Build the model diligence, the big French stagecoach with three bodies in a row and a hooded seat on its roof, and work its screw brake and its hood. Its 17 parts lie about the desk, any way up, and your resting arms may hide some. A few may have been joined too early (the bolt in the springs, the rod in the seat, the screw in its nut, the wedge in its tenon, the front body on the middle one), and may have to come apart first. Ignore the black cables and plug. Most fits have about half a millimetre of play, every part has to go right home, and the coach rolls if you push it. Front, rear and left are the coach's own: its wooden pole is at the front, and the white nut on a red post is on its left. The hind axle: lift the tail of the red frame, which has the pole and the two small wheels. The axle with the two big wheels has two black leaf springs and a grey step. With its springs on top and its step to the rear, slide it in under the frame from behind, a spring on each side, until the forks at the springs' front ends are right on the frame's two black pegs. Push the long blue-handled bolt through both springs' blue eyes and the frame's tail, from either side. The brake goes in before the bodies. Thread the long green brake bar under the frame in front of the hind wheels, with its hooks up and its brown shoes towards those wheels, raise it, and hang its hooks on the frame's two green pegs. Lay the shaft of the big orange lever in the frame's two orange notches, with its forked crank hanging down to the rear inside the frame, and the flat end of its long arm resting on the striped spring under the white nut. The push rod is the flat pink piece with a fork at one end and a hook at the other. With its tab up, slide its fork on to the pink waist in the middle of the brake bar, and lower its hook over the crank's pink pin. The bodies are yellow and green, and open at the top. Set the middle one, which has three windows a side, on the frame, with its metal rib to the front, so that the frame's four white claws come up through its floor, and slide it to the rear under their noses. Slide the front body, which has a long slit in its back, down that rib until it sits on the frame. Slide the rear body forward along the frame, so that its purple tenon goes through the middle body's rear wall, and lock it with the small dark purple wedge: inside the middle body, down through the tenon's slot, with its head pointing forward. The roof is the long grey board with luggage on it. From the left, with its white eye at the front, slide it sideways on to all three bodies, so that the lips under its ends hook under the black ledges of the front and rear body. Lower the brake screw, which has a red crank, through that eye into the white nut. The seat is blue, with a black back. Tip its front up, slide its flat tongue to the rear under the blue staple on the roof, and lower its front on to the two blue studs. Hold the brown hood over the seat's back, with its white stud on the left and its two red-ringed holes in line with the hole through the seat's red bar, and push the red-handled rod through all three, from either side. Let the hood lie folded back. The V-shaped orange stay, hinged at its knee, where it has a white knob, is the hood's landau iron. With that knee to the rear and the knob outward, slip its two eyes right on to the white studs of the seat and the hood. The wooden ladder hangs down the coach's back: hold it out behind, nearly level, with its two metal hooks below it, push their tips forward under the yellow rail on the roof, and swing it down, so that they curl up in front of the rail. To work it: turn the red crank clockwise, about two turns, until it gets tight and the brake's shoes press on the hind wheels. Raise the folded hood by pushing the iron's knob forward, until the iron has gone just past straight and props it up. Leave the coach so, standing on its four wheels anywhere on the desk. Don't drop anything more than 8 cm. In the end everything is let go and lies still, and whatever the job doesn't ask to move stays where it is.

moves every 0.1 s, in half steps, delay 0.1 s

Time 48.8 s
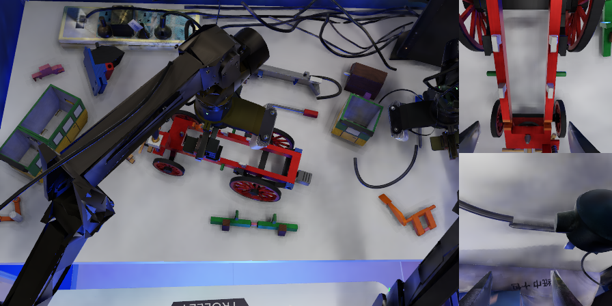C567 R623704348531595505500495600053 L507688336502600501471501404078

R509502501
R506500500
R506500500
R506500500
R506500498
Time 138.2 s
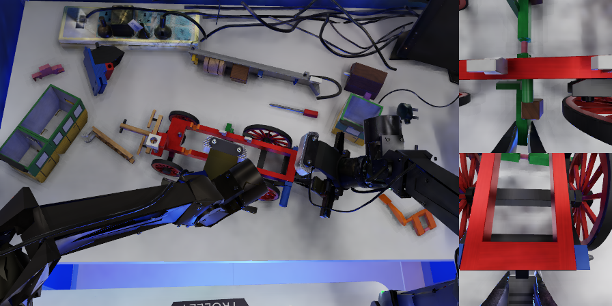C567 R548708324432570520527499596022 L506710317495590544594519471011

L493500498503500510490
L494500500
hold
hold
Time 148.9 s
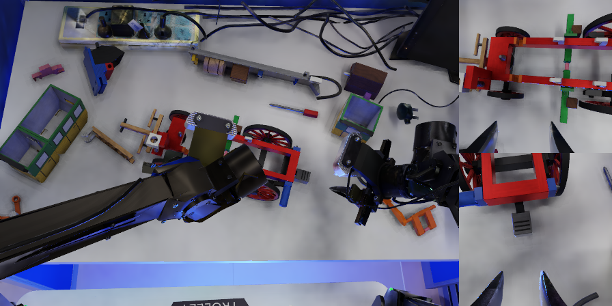C567 R567699318443577527546502589034 L496684322493583555597519485046

R550510478485526486500 L443490539496490495500
R548510479485526486500 L446492540498490494500
R547508477485526486500 L446494542498490492500
R549508476485526486500 L447494544498490492500
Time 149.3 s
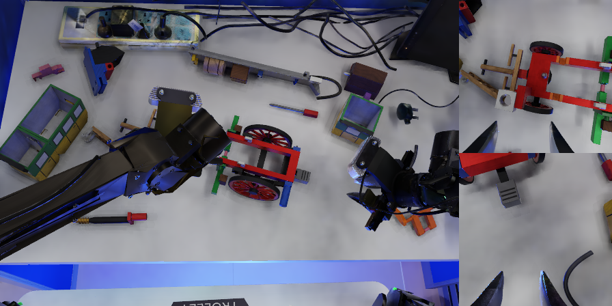C567 R575699314453583530559504581034 L484681330490584554599516494046

R549510474485526486500 L447496546500492492500
R549510476484526484500 L449500545500492492500
R549508476484526484500 L449502545500490492500
R551506476487526485500 L449502545500490492500
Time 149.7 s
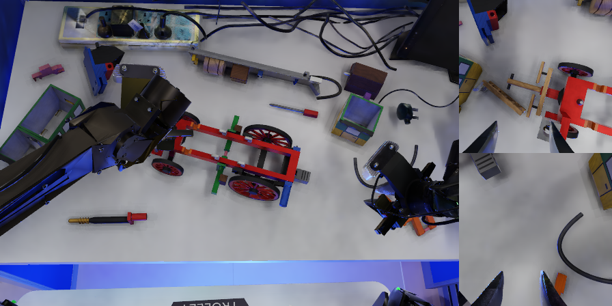C567 R583700311465589530571505570034 L472680339488584553599512503046

R552504477487526485500 L447504546499492490500
R550504478487524485500 L448506548499492490500
R550504478487524485500 L450506547501492491500
R551504476487526485500 L450510549501490491500
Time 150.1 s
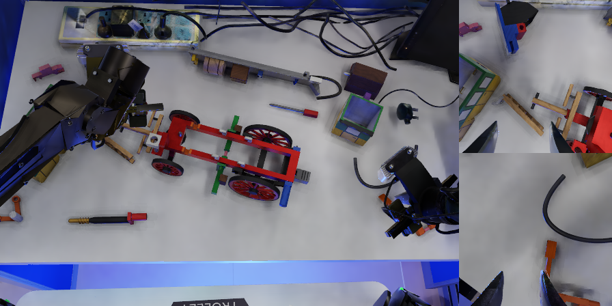C567 R592700307476593529581503558034 L460680348487584552599508512046

R552504477487526485500 L451512551501490489500
R550504478487526485500 L451514551499490490500
R533504485490518488500 L451514551501492491500
R516504491494508494500 L451518551501492491500
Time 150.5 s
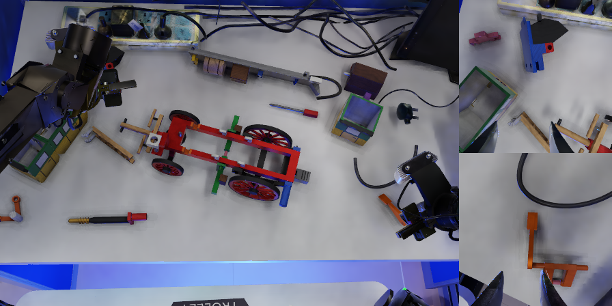C567 R599700304486596526589500546034 L449682356486585551598504521046

R509502495 L451518551501492491500
R507502496 L452522553501492491500
R507502496 L451524551503492491500
R507502496 L451526551503492491500
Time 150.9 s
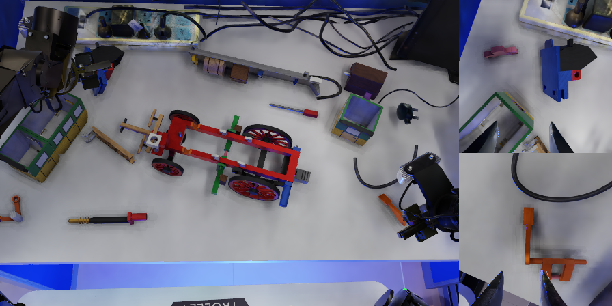C567 R599700303487596525589500546034 L437686365485586550596500529046

R505502496 L453528550503492491500
L455532550503492491500
L458534547501492491500
L475522533502496493500
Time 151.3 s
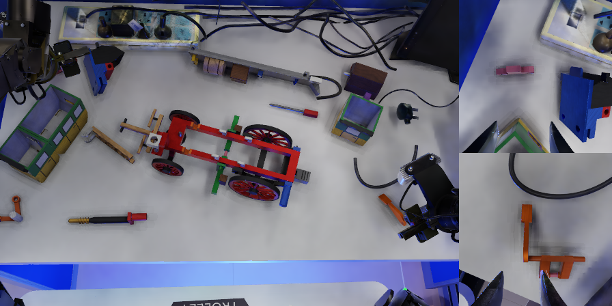C567 R600701303488596525589500545034 L427692373484586548593496537046

L485522526502498493500
L489524524505500494500
L488528523503500495500
L487526519503500495500
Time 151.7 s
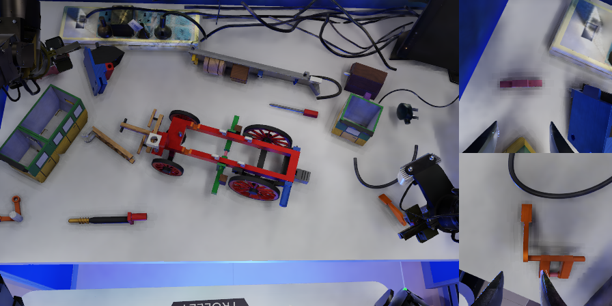C567 R600701303488596525589500545034 L423696376484586549592494540046

L492522515
L497516516503500495500
L498516513
L496516514
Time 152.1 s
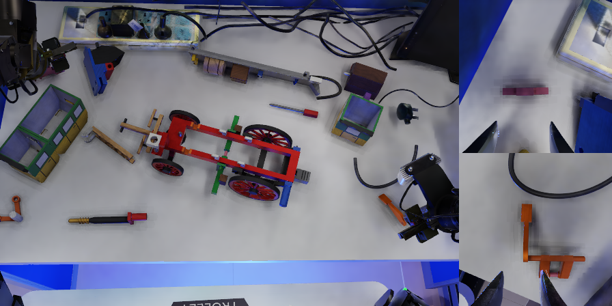C567 R600701303488596525589500545034 L421700378484586548591494541046

L494514514
L496512514
L499508511
L503506510
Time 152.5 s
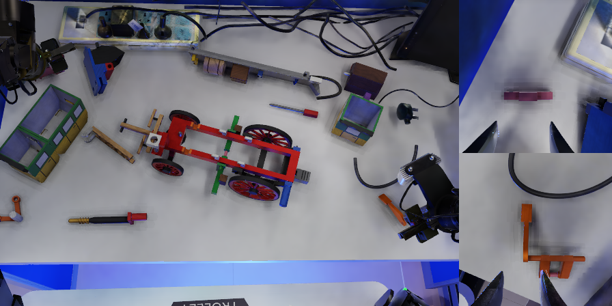C567 R600701303488596525589500545034 L420701378484586548591493542046

L503504510
L504504507
L504502507
L504502507
L502504506
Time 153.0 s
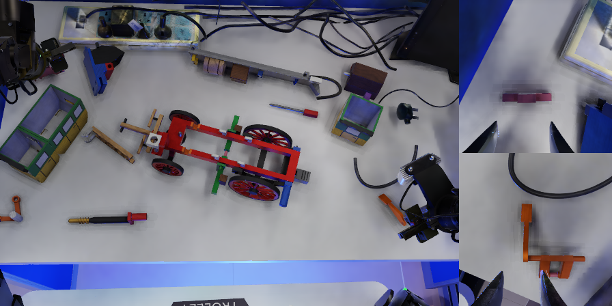C567 R600701303488596525589500545034 L420701379485586549591492541046

hold
hold
hold
hold
